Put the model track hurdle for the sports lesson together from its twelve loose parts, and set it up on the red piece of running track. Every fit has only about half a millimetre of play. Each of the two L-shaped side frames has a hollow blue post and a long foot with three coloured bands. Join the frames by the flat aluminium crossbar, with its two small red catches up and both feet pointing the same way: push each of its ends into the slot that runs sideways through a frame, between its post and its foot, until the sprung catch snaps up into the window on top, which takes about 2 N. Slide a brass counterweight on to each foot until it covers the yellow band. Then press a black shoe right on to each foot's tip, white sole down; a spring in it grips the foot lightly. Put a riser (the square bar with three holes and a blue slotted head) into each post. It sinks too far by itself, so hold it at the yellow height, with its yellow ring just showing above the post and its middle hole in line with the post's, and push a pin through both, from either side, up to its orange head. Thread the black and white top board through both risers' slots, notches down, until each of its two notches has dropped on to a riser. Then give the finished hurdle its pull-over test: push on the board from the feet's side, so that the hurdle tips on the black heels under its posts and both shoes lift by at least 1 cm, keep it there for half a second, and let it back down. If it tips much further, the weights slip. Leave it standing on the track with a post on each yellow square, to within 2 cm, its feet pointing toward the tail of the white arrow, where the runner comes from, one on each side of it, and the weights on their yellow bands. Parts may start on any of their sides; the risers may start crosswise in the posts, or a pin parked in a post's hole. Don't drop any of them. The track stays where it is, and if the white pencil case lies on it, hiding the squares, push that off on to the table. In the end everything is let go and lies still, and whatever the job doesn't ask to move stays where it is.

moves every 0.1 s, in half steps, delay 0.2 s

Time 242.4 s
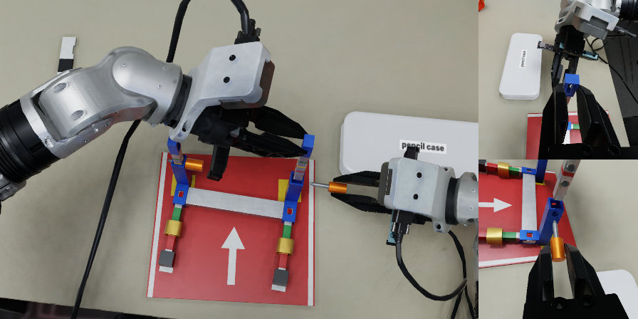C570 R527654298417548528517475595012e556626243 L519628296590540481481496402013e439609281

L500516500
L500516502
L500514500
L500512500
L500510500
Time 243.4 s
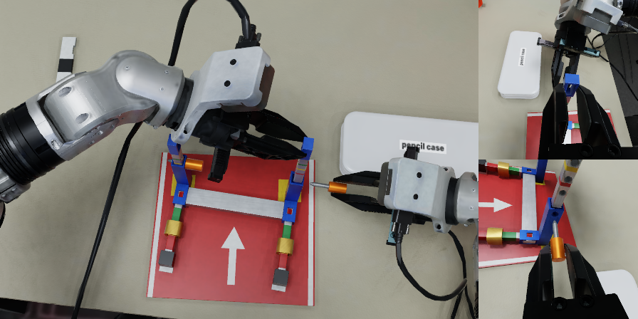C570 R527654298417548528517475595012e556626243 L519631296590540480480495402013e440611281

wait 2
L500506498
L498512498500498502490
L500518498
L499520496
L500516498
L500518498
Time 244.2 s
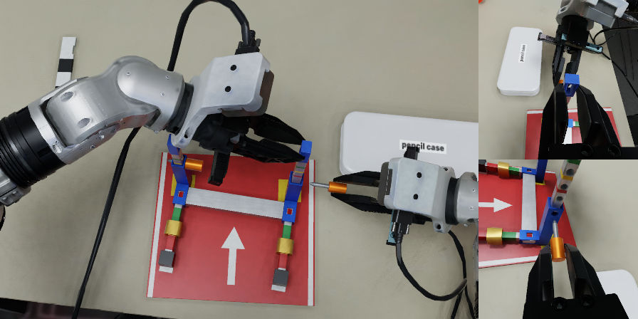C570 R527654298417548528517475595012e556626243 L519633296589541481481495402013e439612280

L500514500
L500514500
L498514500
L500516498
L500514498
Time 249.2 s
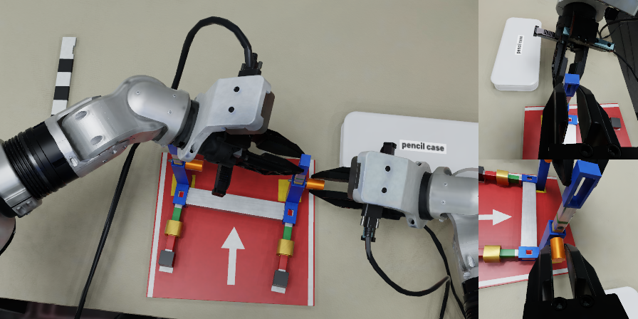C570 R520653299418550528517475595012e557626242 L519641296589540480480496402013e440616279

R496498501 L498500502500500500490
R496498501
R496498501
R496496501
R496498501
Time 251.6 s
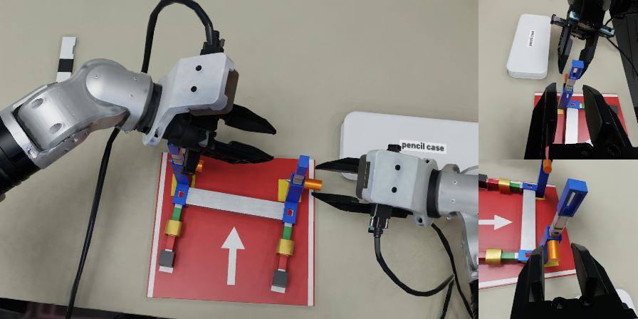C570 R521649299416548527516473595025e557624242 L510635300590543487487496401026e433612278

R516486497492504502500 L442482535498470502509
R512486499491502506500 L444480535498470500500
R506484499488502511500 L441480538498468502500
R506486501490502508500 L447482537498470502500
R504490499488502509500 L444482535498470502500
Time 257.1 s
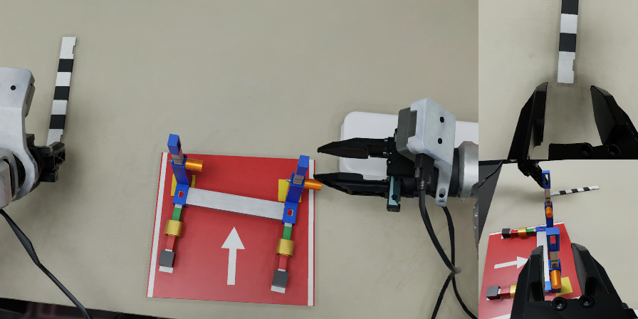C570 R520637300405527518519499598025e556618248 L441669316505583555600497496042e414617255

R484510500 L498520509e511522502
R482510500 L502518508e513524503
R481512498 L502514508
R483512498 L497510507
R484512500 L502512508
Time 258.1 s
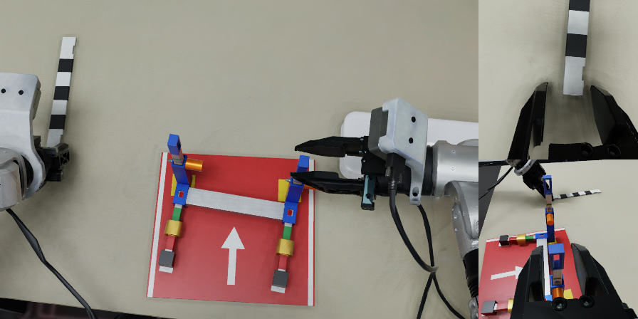C570 R514638301405526519519499598019e556619248 L440675319504583556600498497035e417623256

R498506498500498500489 L506500501500502500482
R498506498500500500489 L504500501500502500482
R498506498498500500489 L504500501500502498482
R498504498
hold
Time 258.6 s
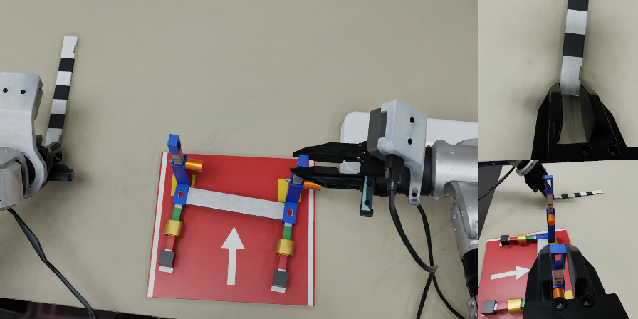C570 R514638301405526518518499598013e556619248 L440675319504583556600498497019e417623256

R500504500
hold
hold
hold
hold
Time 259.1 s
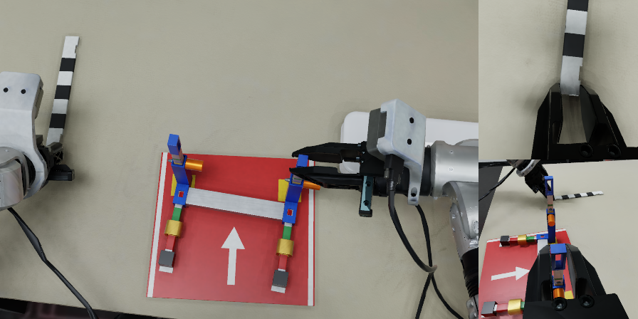C570 R514638301405525518518499598013e556619248 L440675319504583556600497496019e417623256

hold
L498478498502500502490
R500502500 L498458498505502503490
L502448498515514505490
R500500500 L503454497524524507490
L503460497533530509490
R500498500500500500490 L505456505537532510490
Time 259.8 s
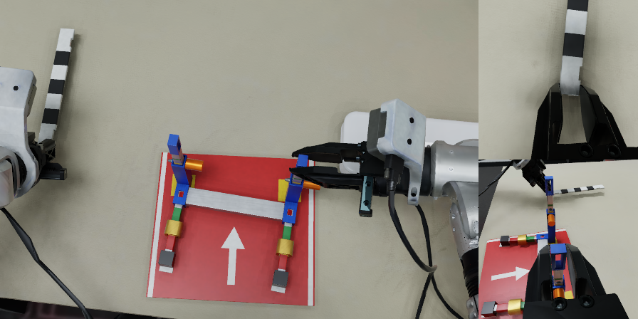C570 R514638301405525518518499598013e556619248 L439670318504581558600500492019e414620255

L505456505539532510490
R502498500 L505454505540530512490
R502496502 L505454503542530513490
R502496502 L505450505542530513490
R502496502 L503448503542528515490
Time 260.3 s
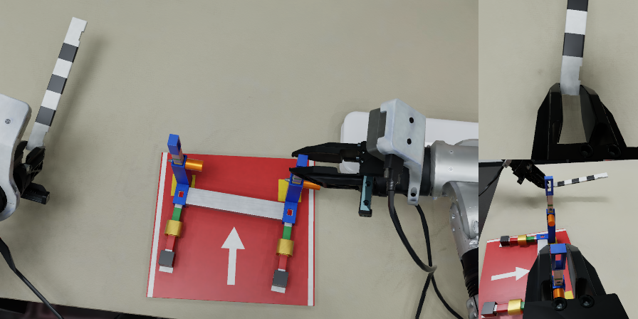C570 R513638301405525518518499598013e556619248 L439665316512567573595513472019e410615246

L502446502542528515490
L504448499543528517490
L504450499541528517490
L506454499539528520490
L502460498538526522490e499504476
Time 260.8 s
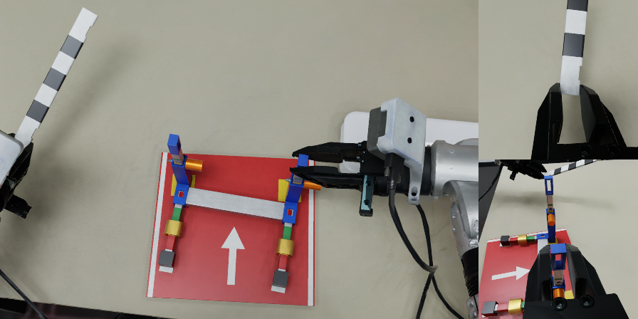C570 R514638301405526518518499598013e556619248 L438657315521548585585533460019e407611239

L499466496538524522490e501510477
L499470494536524523490
L499474494534524525490
L499478494532524526490
L498482492532524526490
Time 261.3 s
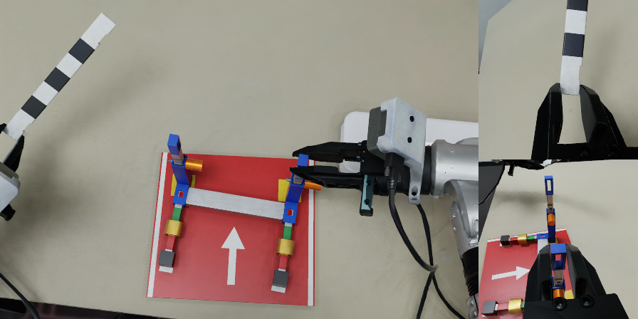C570 R514638301405526518518499598013e556619248 L438650314532529590570557457019e407612235

L498486490530524526490
L500488490530522526490
L500490490530522526490
L500492490528522526490
L497496488529522528490
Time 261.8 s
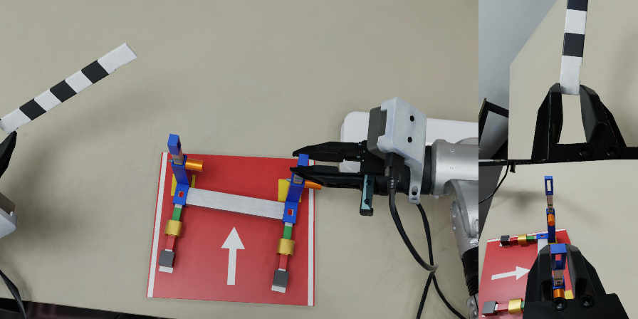C570 R514638301405526518518499598013e556619248 L437645314543515589549579463019e408614235

L497498488527522529490
L498498490527522527490
L498496490527522527490
L496496491528520526490
L496496491528520526490
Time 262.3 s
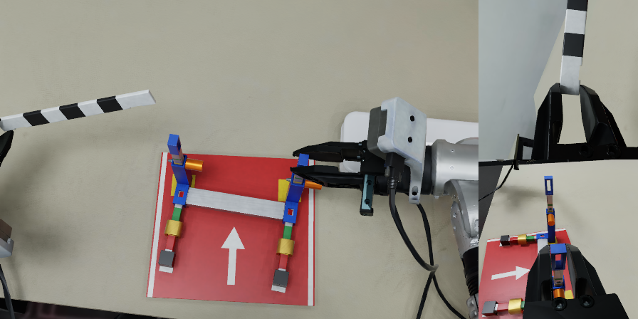C570 R514638301405526518518499598013e556619248 L438643314556506583525594477019e408616237

Re504490501 L496498493527520527490
Re504490501 L498500498519516520490
L499502504511510514490
L498504509506506509490
L500506510504504507490
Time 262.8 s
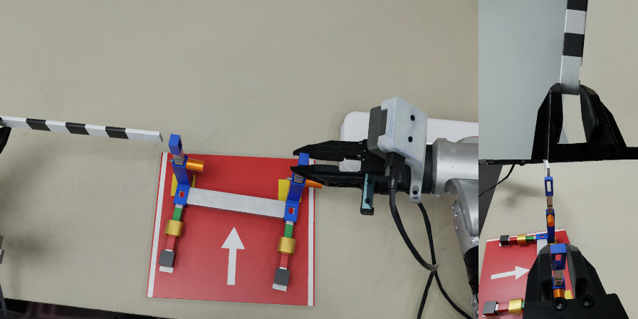C570 R514637301405526518518498598013e556618248 L438641314567501574504600495019e409618242

L499506506
L498506500
L497506497
hold
hold
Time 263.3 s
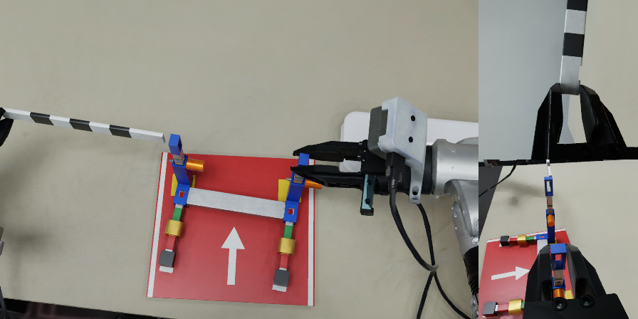C570 R514638301405526518518499598013e556618248 L438641316569502572499600498019e410618245

hold
hold
hold
hold
hold
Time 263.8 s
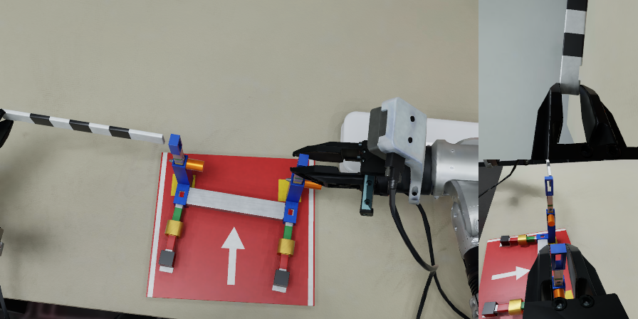C570 R514638301405526518518499598013e556618248 L438642316569502572500600498019e410618245

hold
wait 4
L502502498
L503504495
L505502495
L508498498
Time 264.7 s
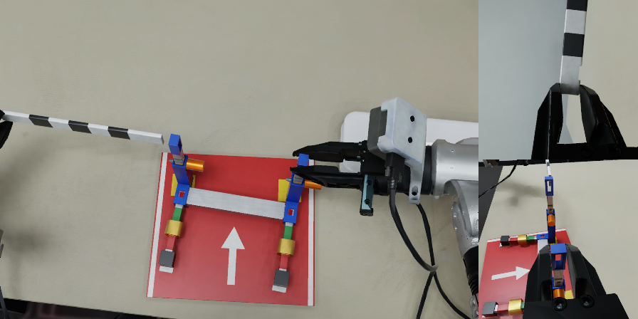C570 R514638301405526518518499598013e556618248 L438642315569502572500600497019e410618245

R500500500 L506496501
L507496503
L508496500
R500502500 L512496499
L511494502
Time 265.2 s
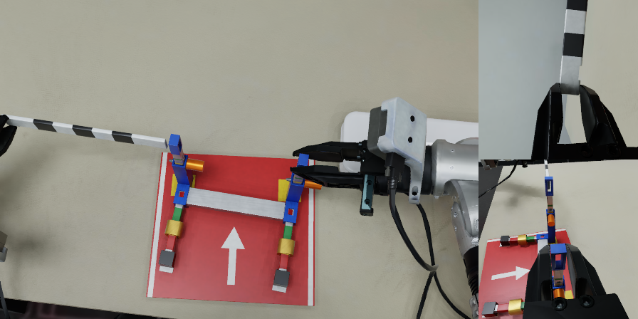C570 R514638301405526518518499598013e556618248 L439643315569502572500600496019e410619244

L507494503
L503494503
L500496502
L500496502
L500496502
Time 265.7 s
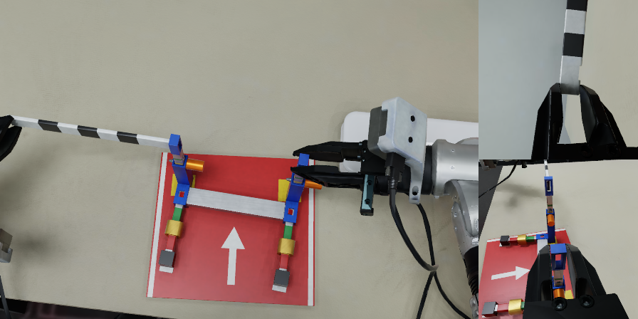C570 R514638301405526518518499598013e556618248 L440643314569502572500600497019e410619243

hold
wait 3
L504500499
L508500498500500502490
L510500498
L510498498
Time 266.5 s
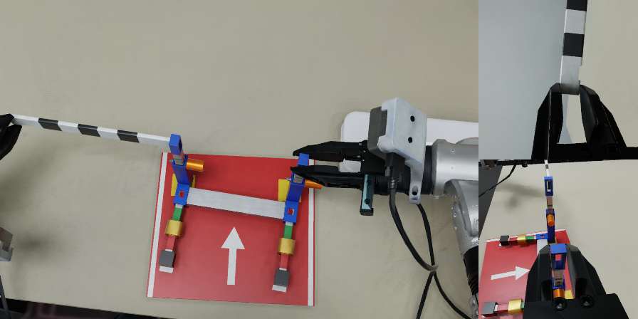C570 R514638301405526518518499598013e556618248 L441642315569502572500600497019e410619243

L512498497
L514498497
L514496497
L514496499
L516498498
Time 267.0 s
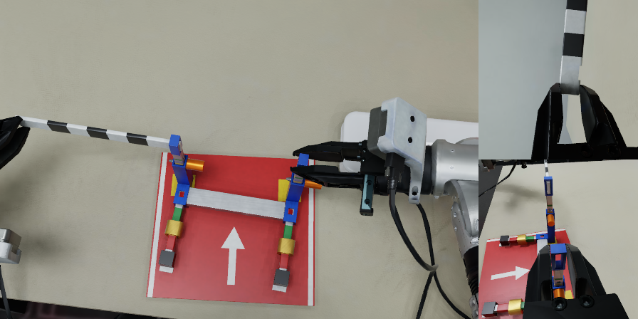C570 R514638301405526518518499598013e556618248 L443642314569503572499600497019e410619241

L518498498
L518498496
L516498497
L516498498
L516498498
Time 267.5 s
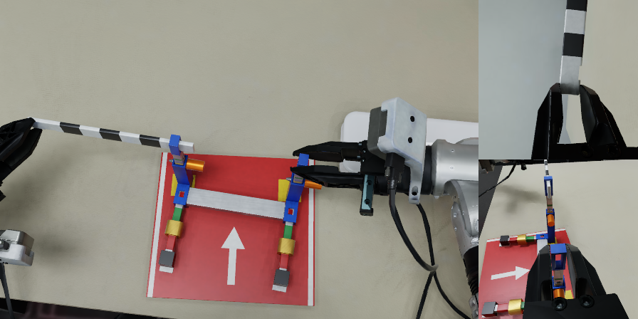C570 R514638301405526518518499598013e556618248 L447642313569503572499600497019e410619240

L516500497
L516500497
L518500496
L514500497
L516500497
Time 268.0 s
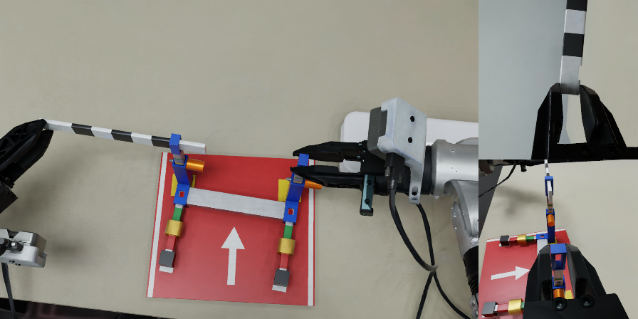C570 R514638301405526518518499598013e556618248 L450642313569503572499600497019e410620239

L516500497
L520502496
L520502496
L519502494
L519500494
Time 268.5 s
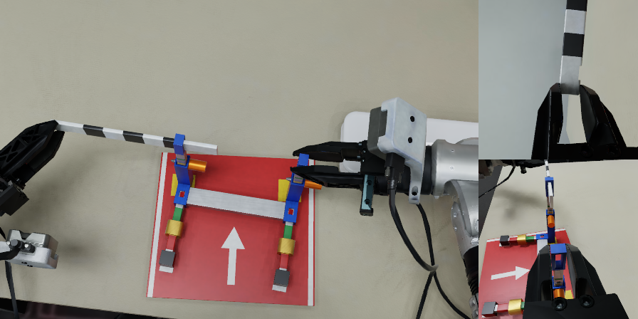C570 R514638301405526518518499598013e556618248 L453642313569503572499600497019e410621238

L521500493
L521500495
L521500493
L517500494
L519500494
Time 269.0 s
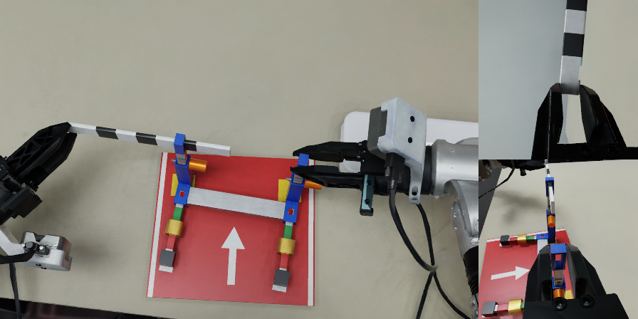C570 R514638301405526518518499598013e556618248 L457642312569503573499600497019e411623238

L521500493
L523500493
L523500495
L523500495
L523500495
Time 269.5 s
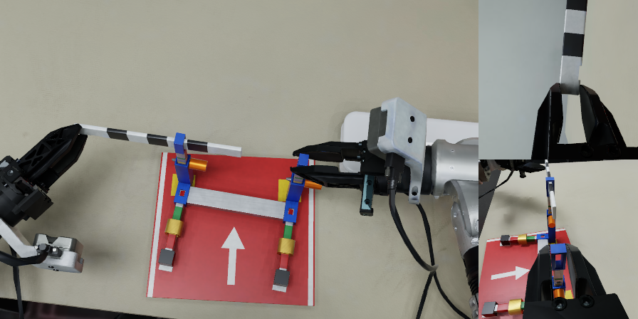C570 R514638301405526518518499598013e556618248 L460642312568503573499600497019e411624237

L523500493
L523500493
L523500493
L521498493
L521500493
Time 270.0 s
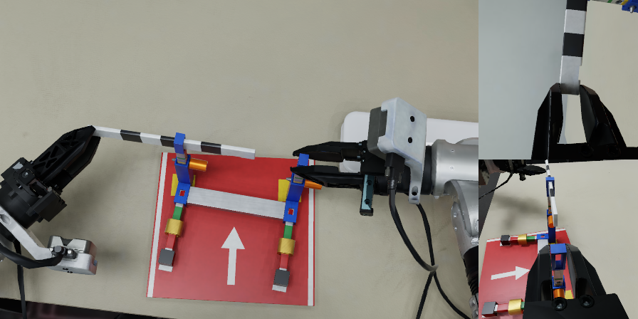C570 R514638301405526518518499598013e556618248 L463642311568503573499600497019e412626237

L523500493
L525500492
L523498493
L523498493
L525498492
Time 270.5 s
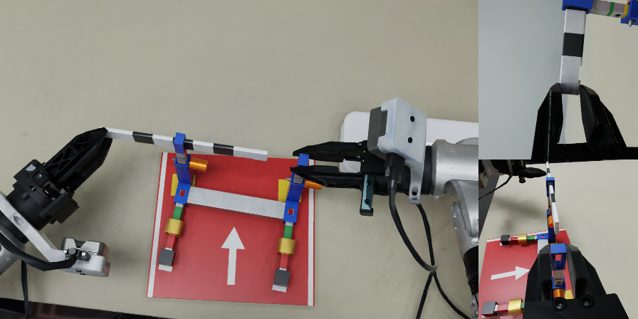C570 R514638301405526518518499598013e556618248 L467642310568503573499600497019e413627237

L525500492
L525500492
L525500492
L523498491
L517498492
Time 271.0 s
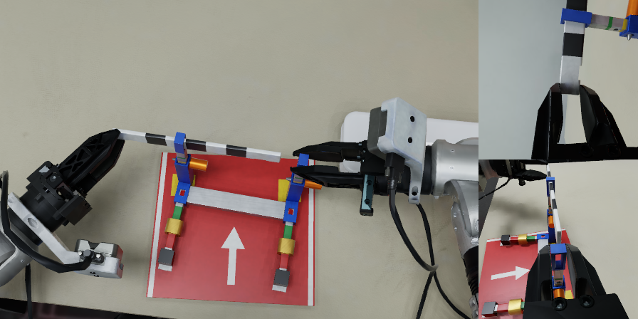C570 R514638301405526518518499598013e556618248 L470642310568503573499600497019e414629237

L511498493
L509500494
L509500494
L509500494
L507498496
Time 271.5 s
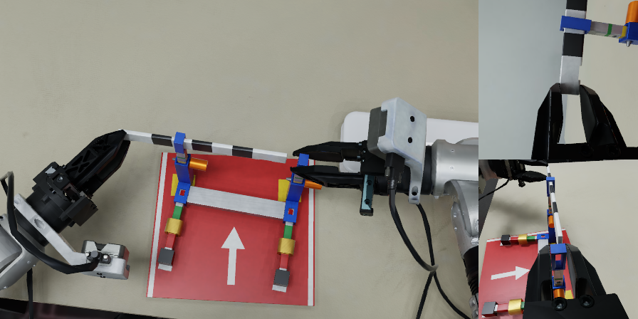C570 R514638301405526518518499598013e556618248 L471642310568503573499600497019e415630237

L505498497
hold
hold
hold
hold
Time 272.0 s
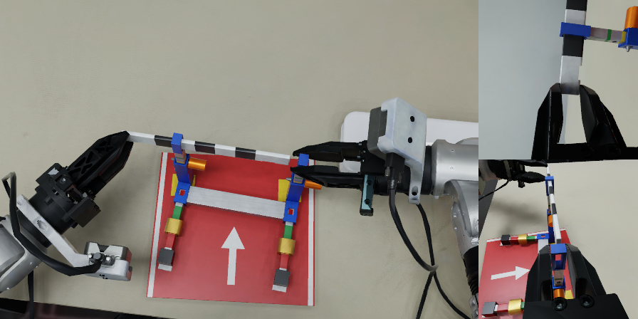C570 R514638301405526518518499598013e556618248 L472642309569503573499600497019e415630237

L504500499
L508500500500502502490
L508500500
L506498501
L506498501
L508500500
L510500500
L510500498
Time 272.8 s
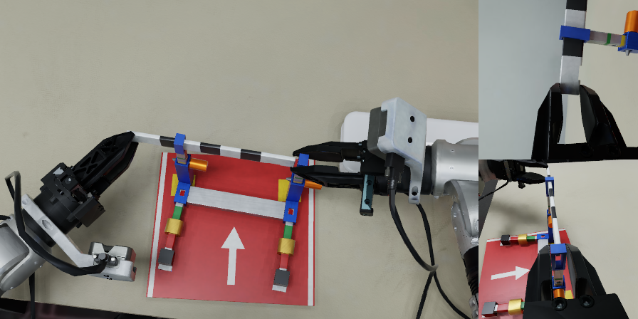C570 R514638301405526518518499598013e556618248 L474642309569503572499600497019e416630237

L512500497
L516500497
L520500496
L518498498
L518498498
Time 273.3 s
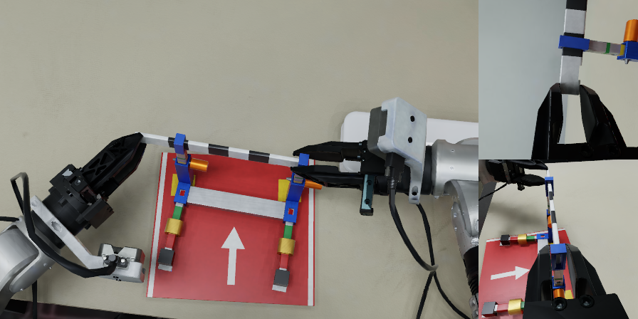C570 R514638301405526518518499598013e556618248 L476642309569503572499600497019e417632238

L518500496
L514500497
L514500497
L516502497
L514502497
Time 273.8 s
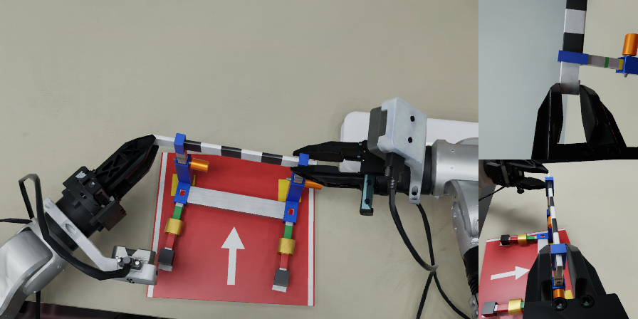C570 R514638301405526518518499598013e556618248 L479642308569503572499600497019e418634238

L508502498
L504502499
hold
hold
R504500499 L506502499
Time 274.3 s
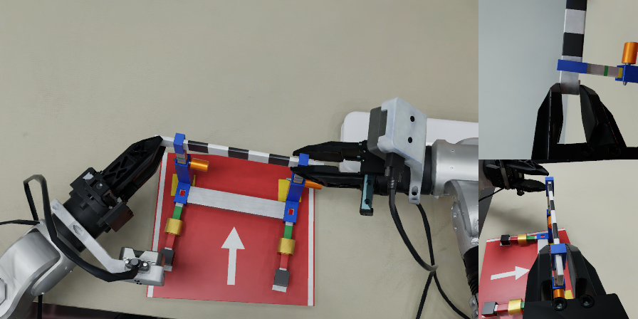C570 R514638301405526518518499598013e556618248 L481642308569503572499600497019e419635238

R510500498 L508500498498498502490
R510500498 L508502498
R508500500 L506504499
R506500501 L504504499
R506500501 L500504500
R504500501 L500504500
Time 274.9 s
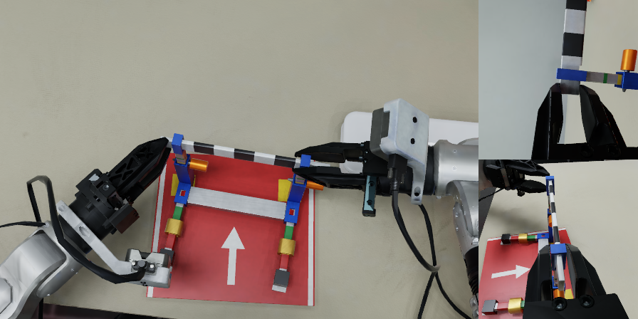C570 R514638301405526517518499598013e556618248 L483642308569503572499600497019e420636238

R504500501 L500504500
R504500501 L500504500
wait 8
L494502501
L492502500
L492502502
L492502502
R497500503 L492498500500496498490
R495500507502498500490 L489498498500492498490
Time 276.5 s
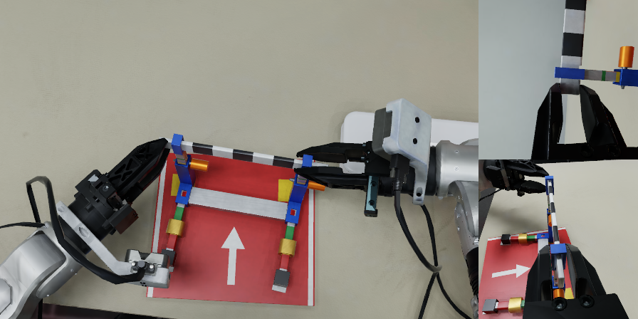C570 R515638301405526518518499598013e556618248 L482643308569504572498600497019e420635238

R494500510 L489498498500488500490
R492500512502494500490 L491496496502488500490
R490500510502494500490 L493496495502490500490
R492500510 L493496497502490500490
R495500503 L498496498502496500490
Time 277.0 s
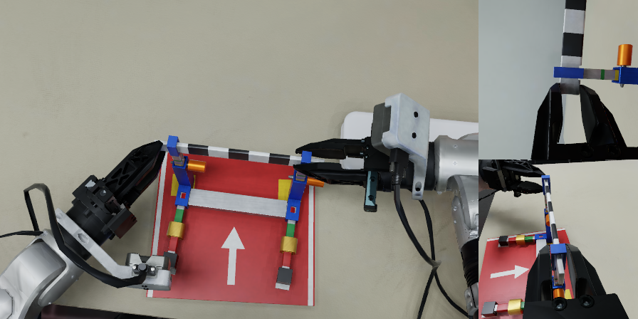C570 R514638302405525516516499599013e555618250 L481643307565504576498600496019e420636236

R498500498 L500496502502502498490
hold
hold
hold
hold
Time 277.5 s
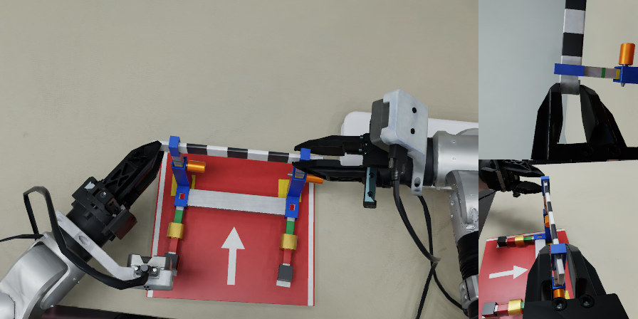C570 R514638302405525515516499599013e553618251 L481643307564503577498600497019e421636235

hold
hold
hold
hold
hold
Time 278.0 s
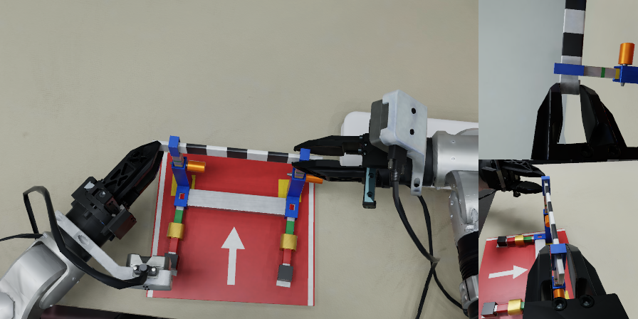C570 R514638302405525515516499599013e554618251 L480643307564503577499600497019e420636235

hold
hold
L502500500500500502490
L504502499
L504502499
L504502499
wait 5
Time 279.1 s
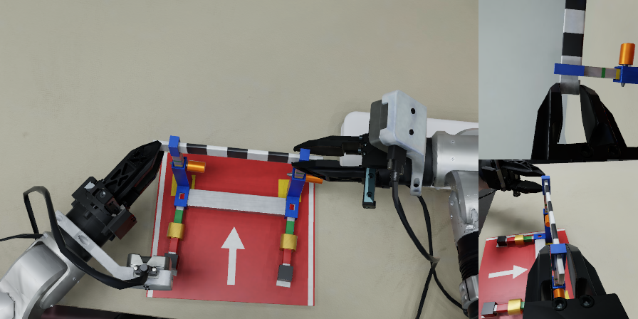C570 R514638302405526515516498599013e554618251 L481643307564503577498600497019e421636235

hold
R500500500500500500515
R500500500500500500515
R514486499500510500512
R530472497500520500500
R523468476498530500500
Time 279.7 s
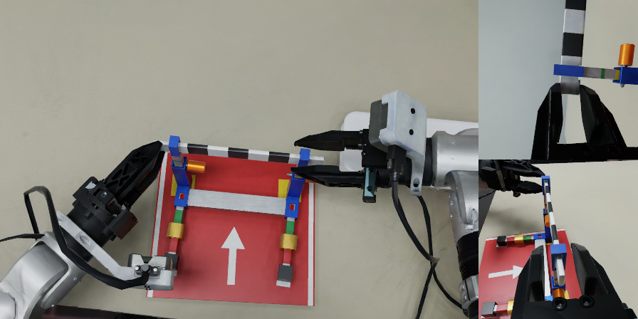C570 R514638302405526516516498599026e555617250 L481643307564503577498600497019e421636235

R505470458497534505500
R474478438499532504474
R448482434502530508474
R448486444504524507487
R447486456504528507500
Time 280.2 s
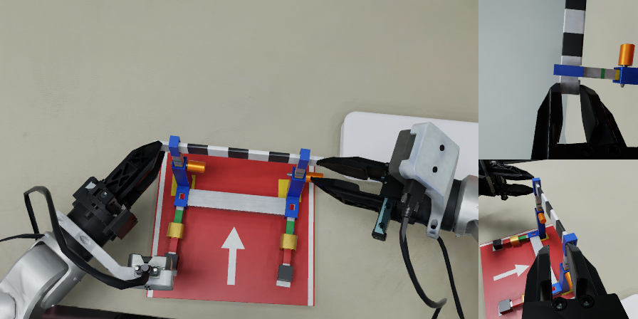C570 R518634295412528539540498592007e564612235 L481643307564503577498600497019e421636235

R448488469503534505500
R446494477501540506500
R446500486501540504500
R450516497498540502500
R454528504498540500500
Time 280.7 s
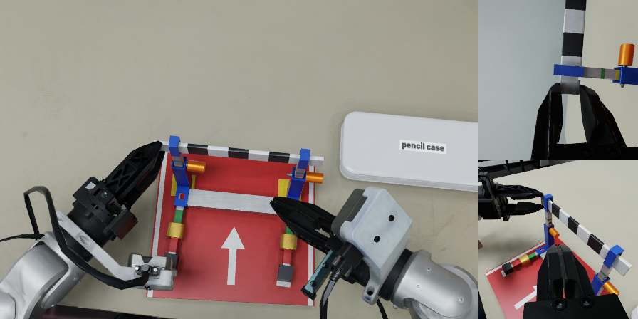C570 R507631288424523561562498578000e567608226 L481643307564503577498600497019e421636235

R466550520498538500500
R474566532500534498500
R487566534499528496500
R494566536499524494500
R498562535499518496500
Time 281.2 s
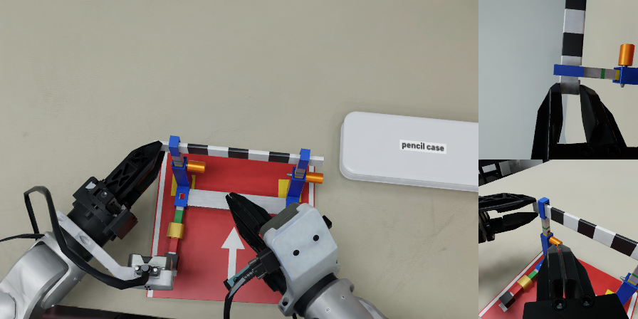C570 R497638292442520579581501559000e562621233 L481643307564503577498600497019e421636235

R497558531499514496500
R500546527502512498500
R500532516500508498500e479530499
R497522515
R496514517500504498500
